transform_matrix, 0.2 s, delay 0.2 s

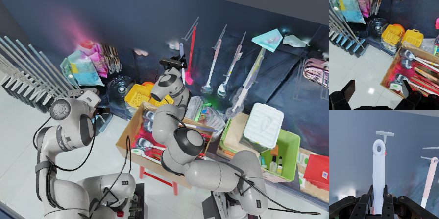R 755 -92 1093, 87 -49 -1, -49 -86 13, 20. L 350 364 1145, 48 -1 -88, 3 -100 3, 88. Camera -154 39 1988, 51 0 -86, -5 -100 -2
right matrix: 0.074 -0.489 0.869 0.755 0.106 -0.862 -0.495 -0.092 0.992 0.129 -0.012 1.093; gripper: 0.020
left matrix: 0.878 0.030 0.477 0.350 0.041 -0.999 -0.012 0.364 0.476 0.030 -0.879 1.145; gripper: 0.088

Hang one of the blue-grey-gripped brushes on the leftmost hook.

right matrix: 0.094 -0.485 0.870 0.774 -0.020 -0.874 -0.485 -0.096 0.995 0.028 -0.091 1.090; gripper: 0.000
